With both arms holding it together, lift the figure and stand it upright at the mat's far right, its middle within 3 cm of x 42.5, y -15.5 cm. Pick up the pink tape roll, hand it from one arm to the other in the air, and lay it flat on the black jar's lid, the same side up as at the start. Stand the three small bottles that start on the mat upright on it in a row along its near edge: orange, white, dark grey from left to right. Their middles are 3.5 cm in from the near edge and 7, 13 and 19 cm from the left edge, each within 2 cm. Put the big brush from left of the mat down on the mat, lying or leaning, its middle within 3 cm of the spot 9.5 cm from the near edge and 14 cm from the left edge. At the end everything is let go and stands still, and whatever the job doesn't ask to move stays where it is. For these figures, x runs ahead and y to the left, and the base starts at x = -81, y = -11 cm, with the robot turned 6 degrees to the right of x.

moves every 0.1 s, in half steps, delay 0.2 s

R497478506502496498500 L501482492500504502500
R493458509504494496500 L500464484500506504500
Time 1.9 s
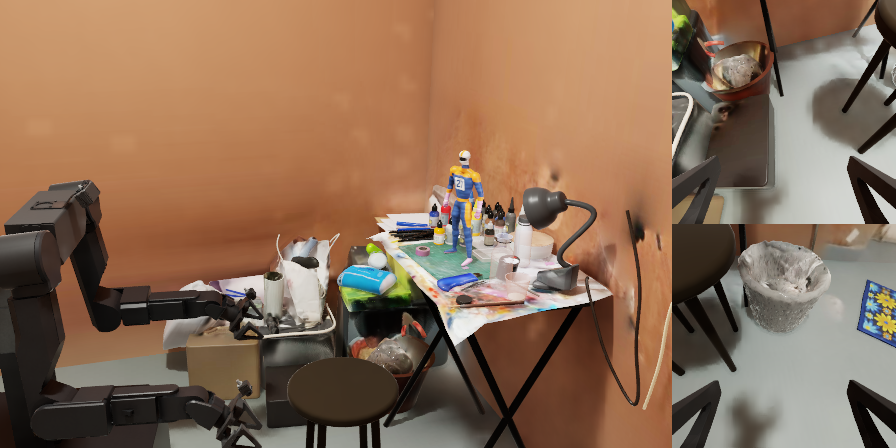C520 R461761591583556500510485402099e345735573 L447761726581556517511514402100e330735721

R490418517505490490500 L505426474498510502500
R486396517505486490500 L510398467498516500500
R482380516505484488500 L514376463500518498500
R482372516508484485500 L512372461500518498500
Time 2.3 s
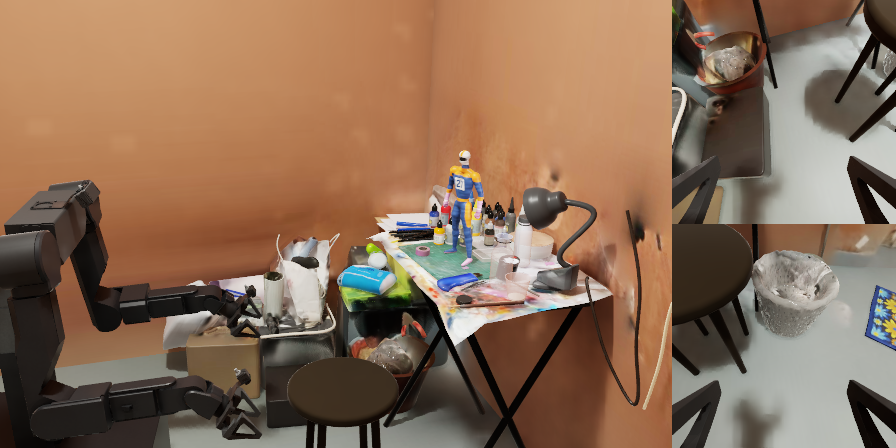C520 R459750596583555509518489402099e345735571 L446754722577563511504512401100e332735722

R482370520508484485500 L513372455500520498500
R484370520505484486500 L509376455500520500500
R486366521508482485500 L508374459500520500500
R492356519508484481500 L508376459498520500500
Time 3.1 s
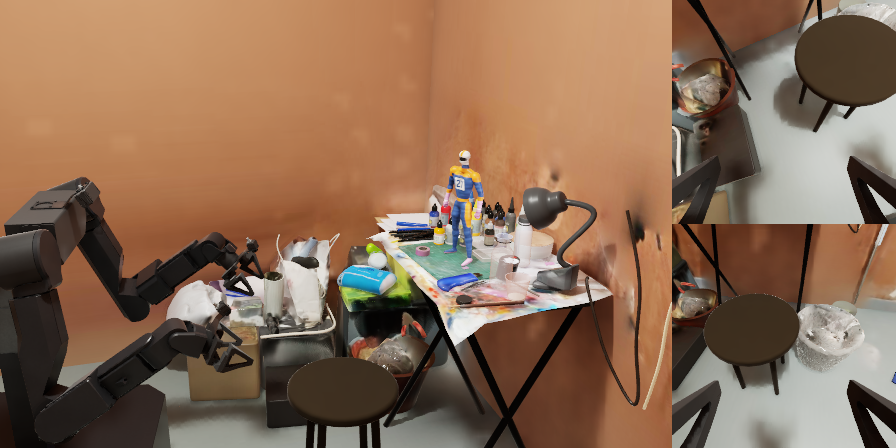C520 R452705608583542536541498409099e354731565 L447711707569571490479507403100e354724732

R484370518506486485500 L501388468510520503500
R483366524510484485500 L499392474514520503500
R486376523508484485500 L499392454504522502500e577336576
R486384519506486485500e576448470 L497400453506522505500e565342553
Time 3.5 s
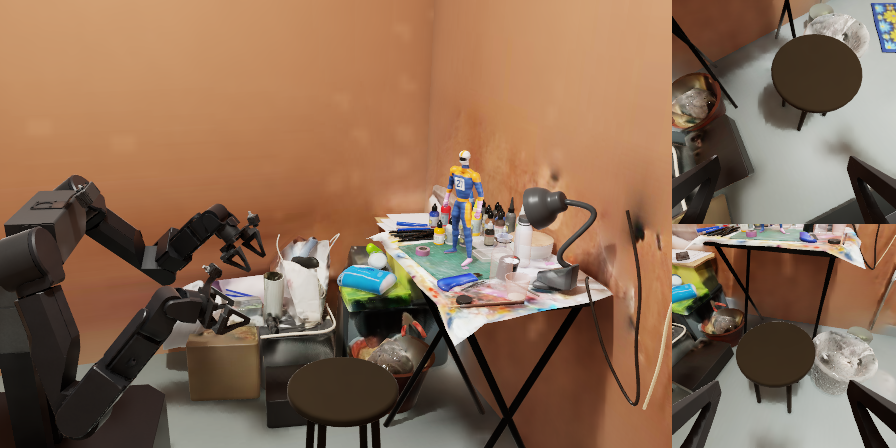C520 R449682614580534549552501415099e367726564 L449688699565573479467502406100e371700751

R489422509503492490500e551454457 L500420480508512503500
R489460505497494494500 L501446486504508502500
R493482507 L498478484501506506500e513448509
R495486508e509478471 L501482490502504504500e511446511
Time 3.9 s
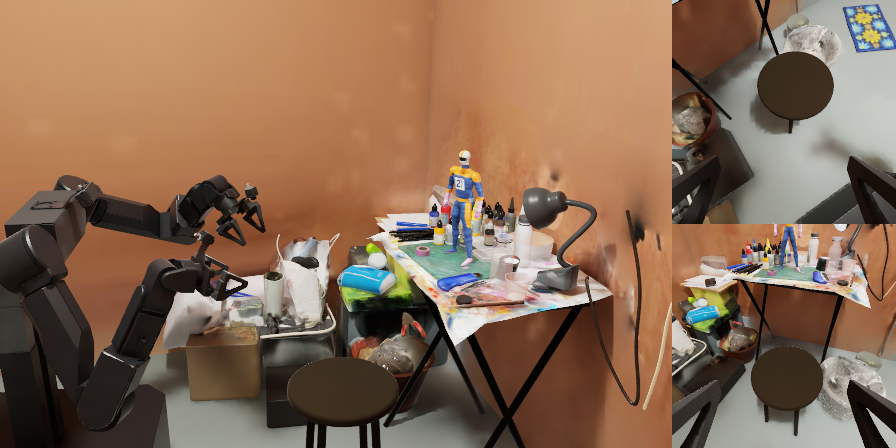C520 R448665616579527555557500418099e378719560 L448670691561574471455502410100e381677760

R495480508500496496500e512472463 L502476500
R492488501494496495500 L502490504502500502500
R496492500 L502496498e501460512
R495494506e503482474 L502492496502502504500e501448514
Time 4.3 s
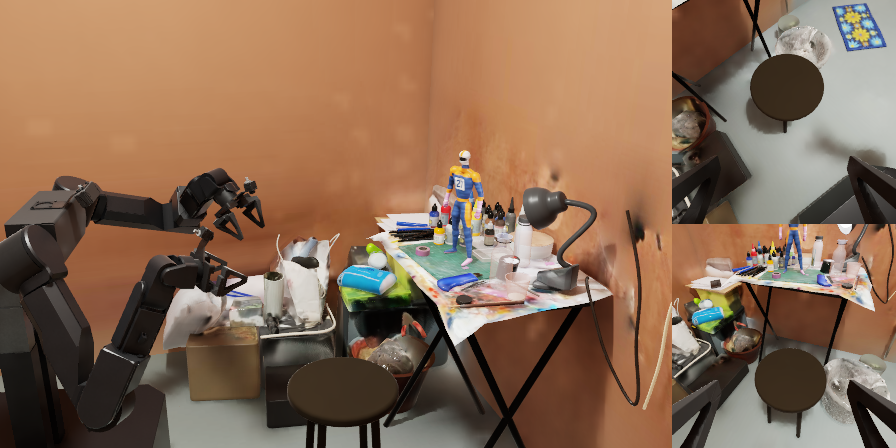C520 R447663616578526556558500419099e379716556 L448667689560575470453501412100e383669761

R496494504e503478468 L503484506
R494496499 L502488502502500504500
R494494501 L500496498e499460510
R496494504 Le497464510
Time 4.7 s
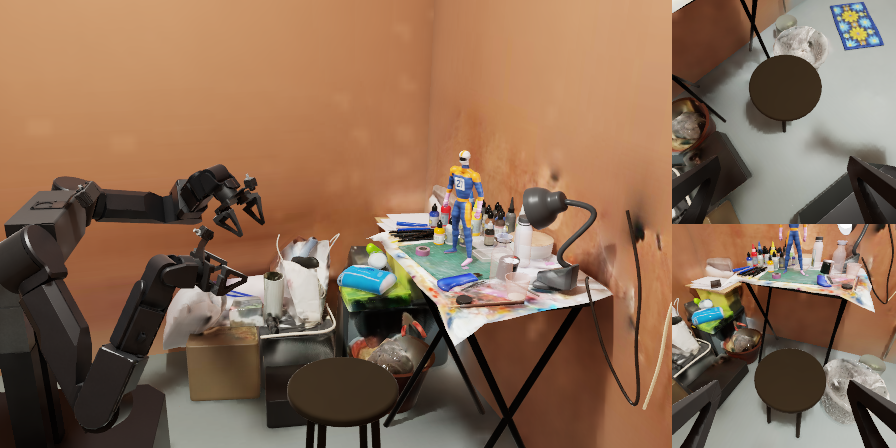C520 R447663616578527556558500419099e380714553 L448664688558575469452501412100e384662762

R498498502e500488484 L501498510
Re500488484 L501504508
L501504506
L501504506
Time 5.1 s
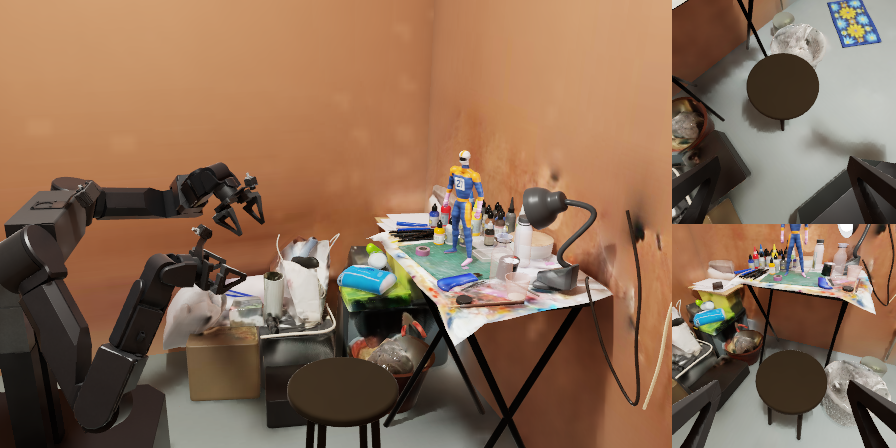C520 R447663617578526557559500419099e380713552 L448663687557576469451501413100e384658763

L501504506
L501504506
L502502504
hold
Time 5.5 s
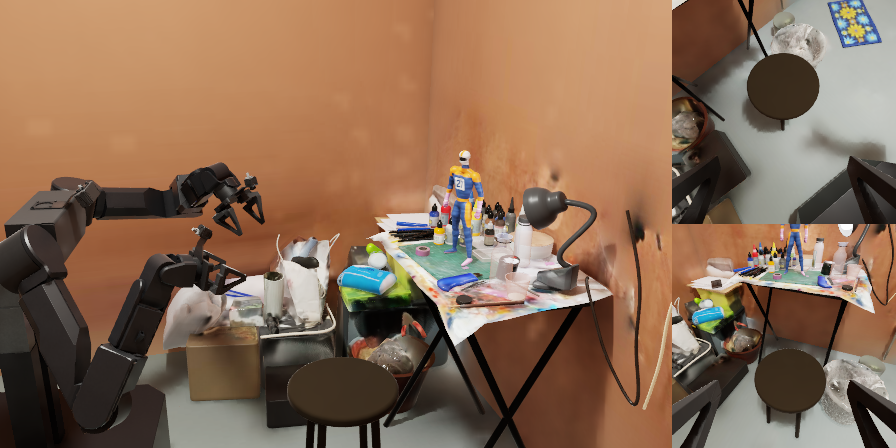C520 R447663617578526557559500419099e380713551 L448663687557576469451501413100e384658763

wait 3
B505500500
B510501501
B515501502
B519502502
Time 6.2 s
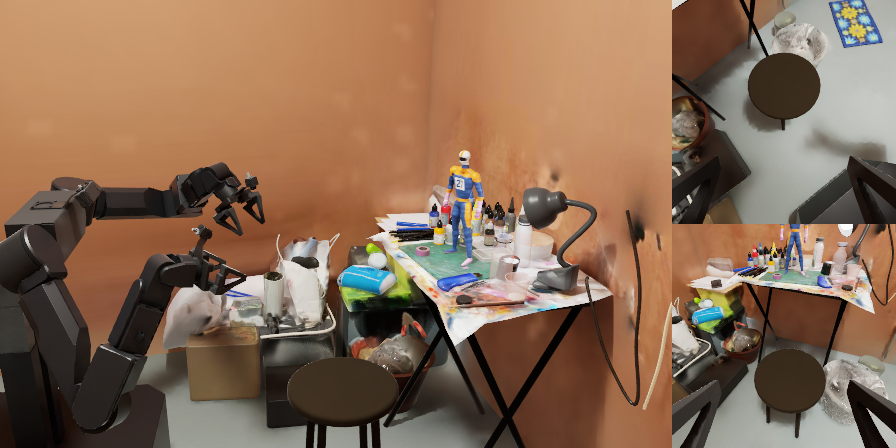C520 R447663617578526557559500419099e381712551 L448663688557576469452501413100e385658763

B520502502
B521503503
B521503503
B521503503
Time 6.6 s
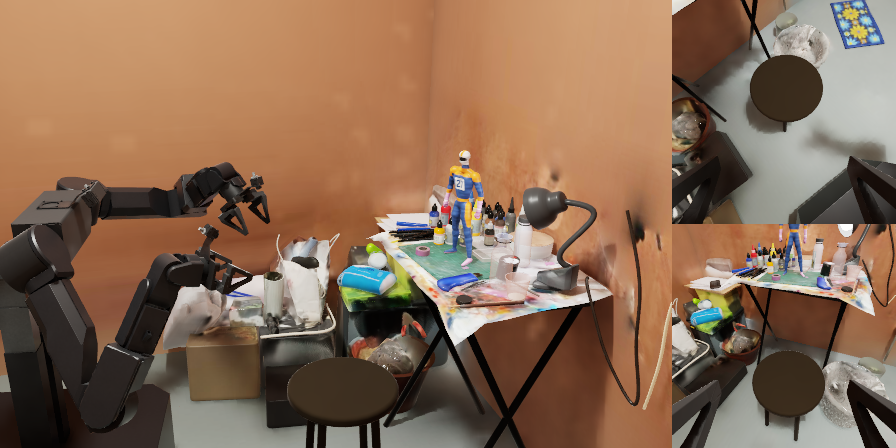C520 R451663618578526557559500419099e385712552 L453663689557576469452501412100e388658764

B521503503
B521503503
B520503503
B520503503
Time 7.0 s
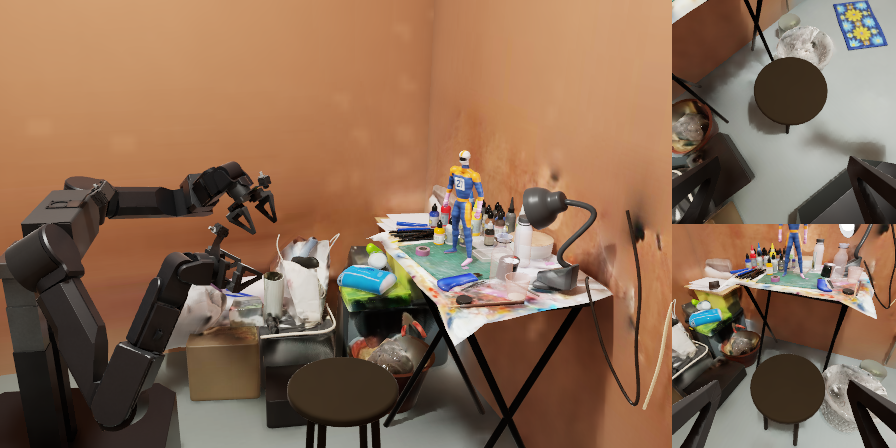C520 R457663620578526558560500420099e390712553 L458663691557576470452501412100e393658765

B520504503
B521504503
B521504503
B521503502
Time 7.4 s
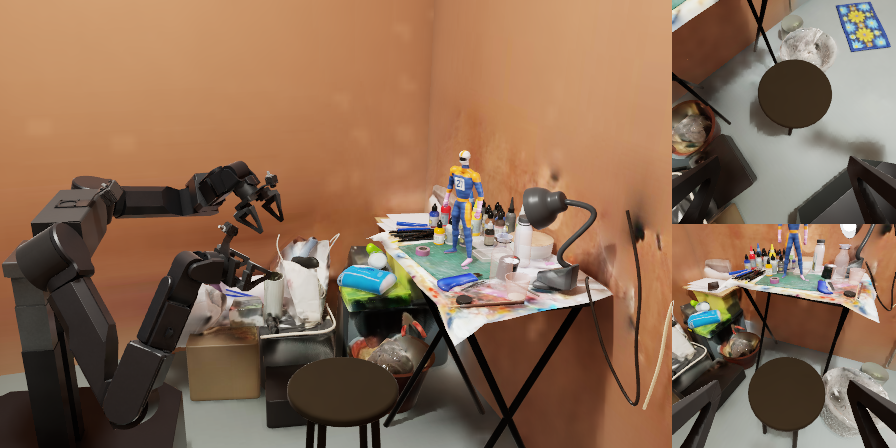C520 R462663622577526558560500420099e396712555 L462663693557576470453501412100e397658767

B521503503
B521503503
B521503503
B521503503
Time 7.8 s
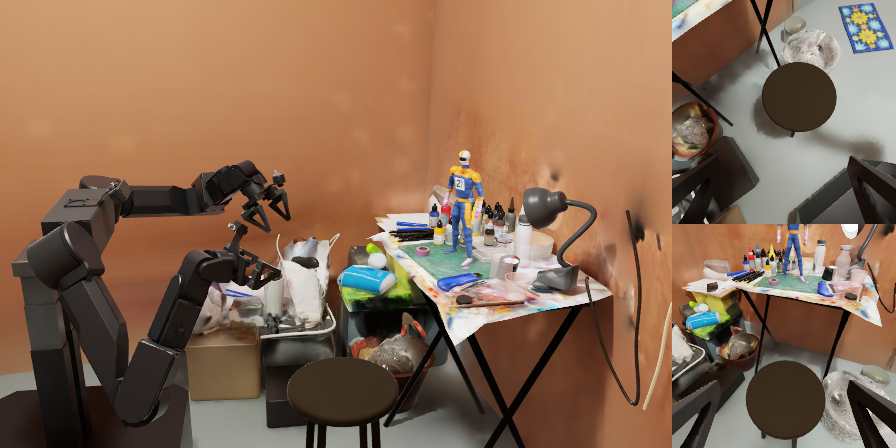C520 R466663624577526558561500420099e401712557 L467663695558576470453501412100e401658769

B521503503
B520503503
B520503503
B520503503
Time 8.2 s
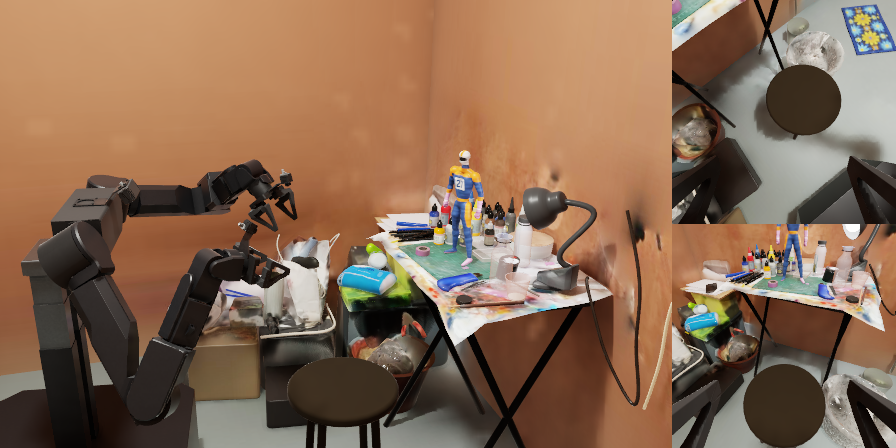C520 R472663626576526559561500421099e407712558 L472663697558576471454501411100e405658770

B521503503
B521503503
B521503503
B521503502
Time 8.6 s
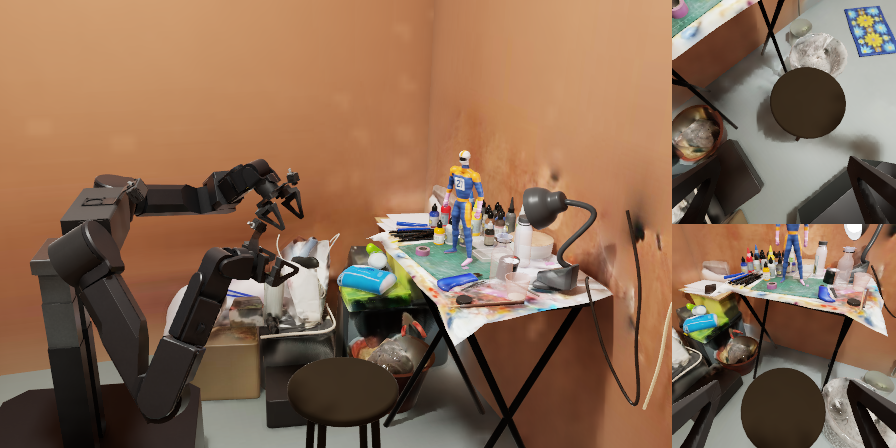C520 R477663628576526559562500421099e412712560 L476663699558576471454501411100e410658772

B521503502
B521503503
B521503503
B521503503
